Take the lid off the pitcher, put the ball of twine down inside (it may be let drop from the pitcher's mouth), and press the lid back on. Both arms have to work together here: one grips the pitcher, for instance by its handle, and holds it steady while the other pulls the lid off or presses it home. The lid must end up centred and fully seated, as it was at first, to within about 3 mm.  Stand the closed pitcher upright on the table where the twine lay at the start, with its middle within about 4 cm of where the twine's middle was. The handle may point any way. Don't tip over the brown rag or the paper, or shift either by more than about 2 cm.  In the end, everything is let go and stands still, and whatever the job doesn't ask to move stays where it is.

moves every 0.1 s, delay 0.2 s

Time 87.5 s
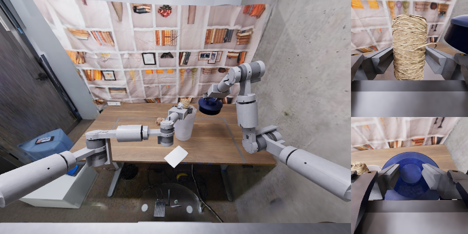C539 R562606419506571570599501490047e586607328 L519624423529535589595500470062e420600331 E500539

hold
hold
hold
hold
L498494491
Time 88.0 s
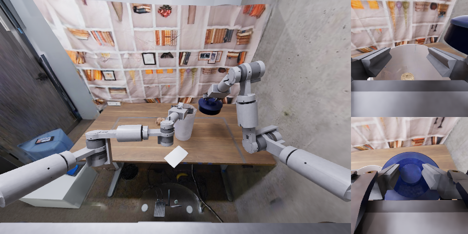C539 R562606419506571570599501490047e586607328 L519624423529535589595500470073e420601331 E500539

L494489481
L489483467
L484479456
R488500500500495500490e492502496 L478494450500493500460
R477501501500490500490e490502494 L473510447500487499460
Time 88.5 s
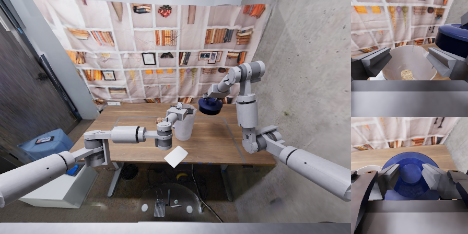C539 R562606419506571570599501490047e585607328 L516616409530534589595499469073e419603330 E500539

R463501501500485500490 L473527452499483499467
R455501502500482500490 L469538462499480499487
R452501502500481500490 L470540492500481500500e520512481
R452501502500481501490 L473539519500482500500e515500492
R452501502500481501490 L479527526500486500500
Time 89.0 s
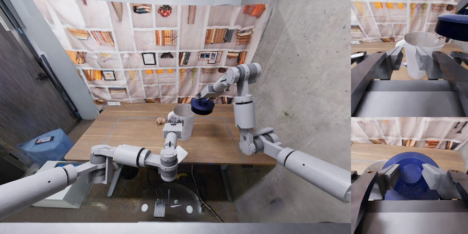C539 R543607420488571570598500517047e581606326 L500630391501535594600498500029e426612320 E500539

R452500502500481500490 L488518520500491500500
R460500502500484500490 L495508510500496500500
R468500501500487501490 L499502502
R484500500500493501490 Le499495505
R496500500 Le499495505
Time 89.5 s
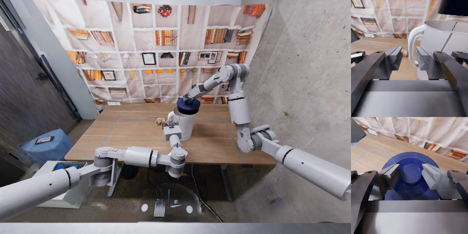C539 R521608421467570563588500547047e579604327 L493638400486535593599498516029e431612318 E500539

hold
hold
hold
hold
L501502502500497499500
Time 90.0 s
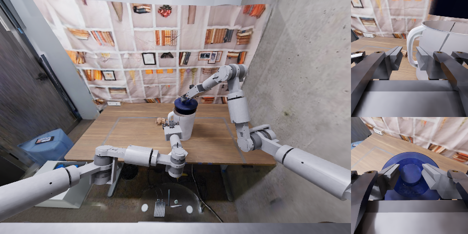C539 R520608421465570562587501549047e579603327 L494638400487535593599498515029e433610318 E500539

L501503503500493500500
L502504505500492500500
L502504507500492500500
L499505511500495500500e515486501
L499505514e504488507
L496504517
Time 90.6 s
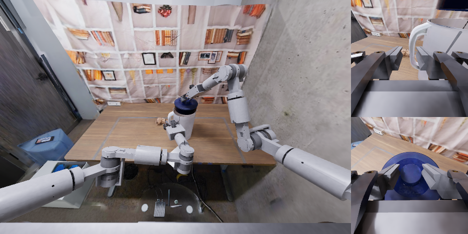C539 R520608421465570562587501549047e579603327 L494641403475535590596497527029e440607316 E500539

L496505516
L495506515
L495506515
L498503509500500500470e500492506
L500500503500500500470e501490506
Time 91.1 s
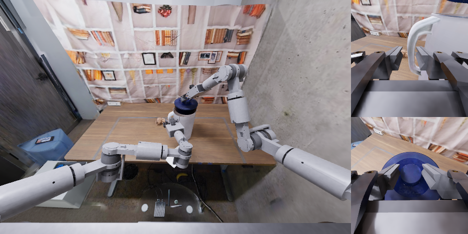C539 R520608421465570562587501549047e579603327 L492644411475535590596498527029e441604318 E500539

L501498501500500500481
L500499501500500500485
L500500500500500500485
L499500500500500501485
R495504500
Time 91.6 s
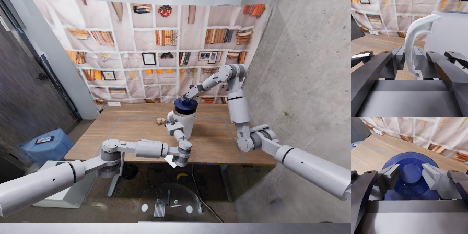C539 R520608421465570562587501549047e579604327 L492644412475535590596497528016e441602319 E500539

R491508500
R494509500
R498510500
R500510500
R500510499
R500506500
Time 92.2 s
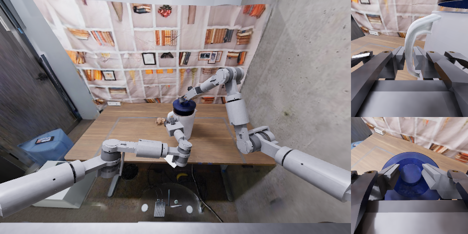C539 R518611421464570562587501549047e578605326 L492644412475535590596497528016e441602319 E500539

hold
hold
hold
R500506500
R500513500
R500516500
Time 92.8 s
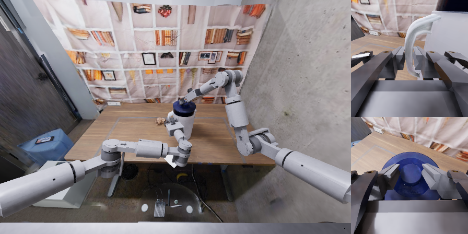C539 R518613421464570562587501549047e579607325 L492644412475535590596497527016e441602319 E500539

R500515500
R500512499
R500509499
R500508500
R500509500
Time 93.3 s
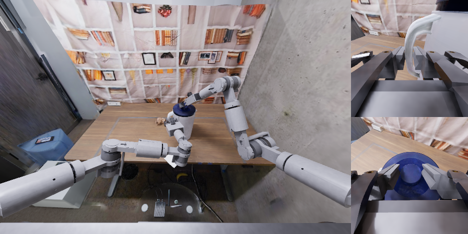C539 R518620421465570562587501549047e580611322 L492644412475535590596497528016e441602319 E500539

R500506500
hold
hold
hold
R500500500500500500514
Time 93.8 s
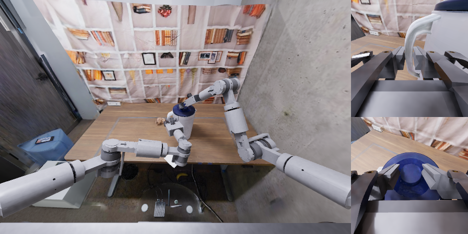C539 R517621421464569563587501549047e580612322 L491644413475535590596497528016e441602319 E500539

R500499500500500500513
R504493493500501500512
R508486487500500500505
R516477479
R523470473 Le500492505
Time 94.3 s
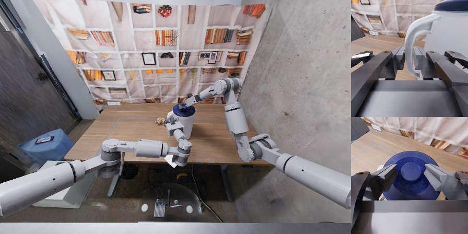C539 R519619418465570562587500549058e581612322 L492644413475535590596497528016e440602320 E500539

R532470476 L496491500500500499490e494489512
R537472480 L492482500
R531479486 L482479498501501497490
R522485491 L474477497502503496490
R511493496 L458486494501508497490
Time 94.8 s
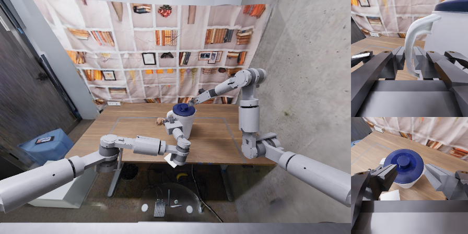C539 R535605407465570562587501549058e585611324 L489639411478536591597499524016e431600325 E500539

R503498499 L448494490500513497490
L437499490500515498490
L433500490500515498490
Re493499498 L431501493500515498490
Re492499498 L431503495500516499490
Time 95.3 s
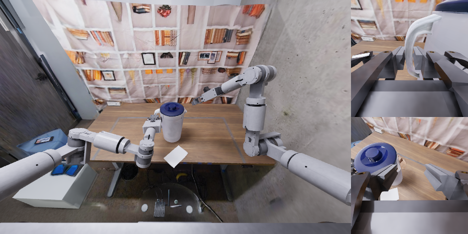C539 R537604406465570562587501549058e587610326 L463633407501535594600497500016e388599332 E500539

L430505498499516499490
L429506500499516499490e387463447
L429506501499516499490e400456436
L429506500498516499490
L434507500497514499490
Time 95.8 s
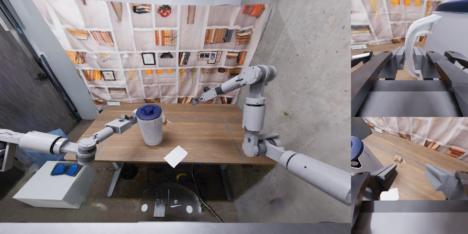C539 R537603406464570562587501549058e586610325 L429633407531533589595497468016e334585316 E500539

L440506500498513499490
L454512499498510500490
L465519498498507502490
L482522499498503500490e495517483
Re494499498 L495522499e500527489
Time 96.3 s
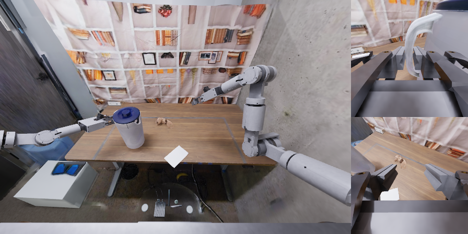C539 R537603406464570562587501549058e585610325 L403636407550535579585497447016e311570294 E500539

Re494499498 L500521497497499496490
L501516498497499497490
L501508499497499496490
L501503498498499497490
L500502498498499497490
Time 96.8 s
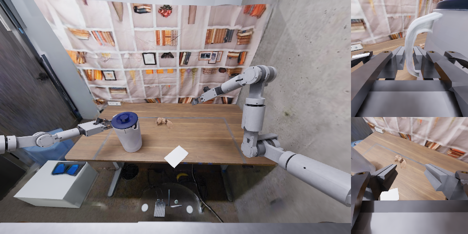C539 R537603406464570562587500549058e584610325 L402643408551534579584499446016e311578289 E500539

L501502499498499497490
L501502499498499497490
L501502499498500498490
L501502499
Le500496502
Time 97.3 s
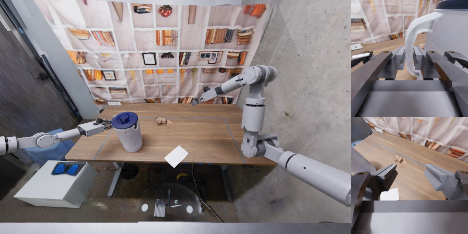C539 R537603406464570562587501549058e584610325 L401644408551535579585497447016e311579289 E500539

hold
L500502500
hold
Le500506496
Le500505497
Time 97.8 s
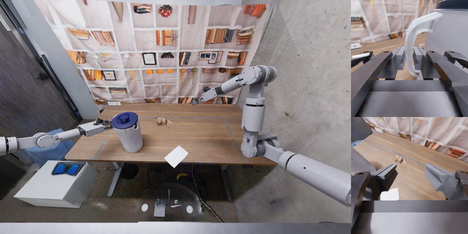C539 R537603406464570562587501549058e584610325 L402644408551535579585496447016e311580288 E500539

Le500505497
L500502500
L500503500
L500502500
hold
hold
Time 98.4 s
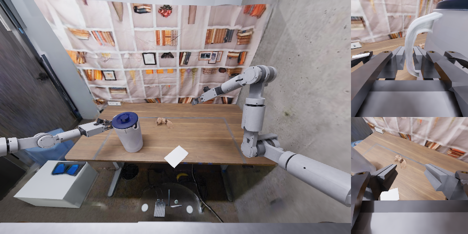C539 R537603406464570562587501549058e584610325 L402644408551534579585496447016e311581288 E500539

hold
L500500500500500500514
L499501501500500500514
L499500501500501502513
hold
Re496503510 Le496519492
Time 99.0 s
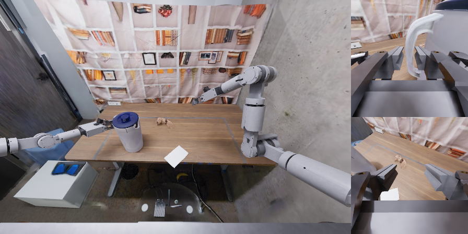C539 R537603406464570562587501549058e584610325 L402645408551535579585496447028e311582288 E500539

Re496503510 Le497520491
Re496503510 Le497520492
Re496503510 Le497520492
Re496503510 Le496520492
L495496492499500501500
L489493483498500501500
L484490476496500502500
L482487473496500503500
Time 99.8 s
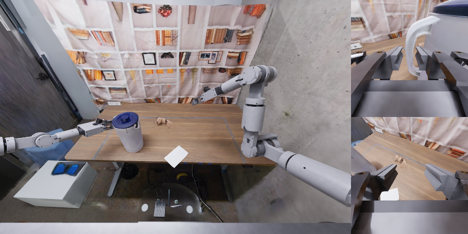C539 R537603406464570562587501549058e584610325 L400643405551537578584497447028e309577285 E500539

L483486477496500502500e489473480
L486487481496500502500e491478481
L491496488498500502500
L497501496
hold
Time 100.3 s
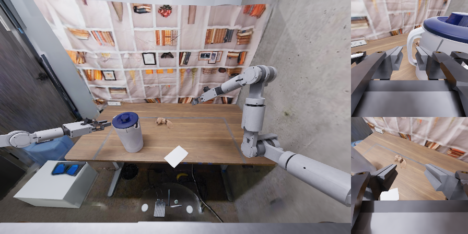C539 R537603406464570562587501549058e584610325 L393636394550543576584497446028e304565278 E500539

hold
hold
hold
hold
hold
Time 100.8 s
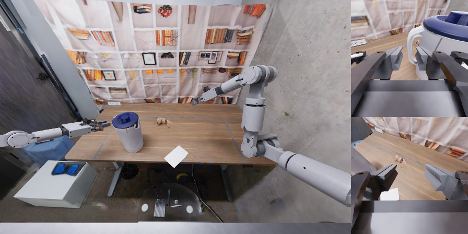C539 R537603406464570562587501549058e584610325 L393636394550543576584497446028e304564278 E500539

hold
hold
hold
hold
hold
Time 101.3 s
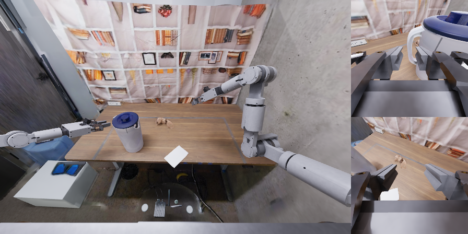C539 R537603406464570562587501549058e584610325 L393636394550543576584497446028e304564278 E500539

hold
hold
hold
hold
hold
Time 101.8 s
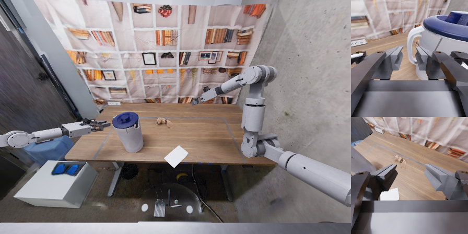C539 R537603406464570562587501549058e584610325 L393636394550543576584497446028e304564278 E500539

done
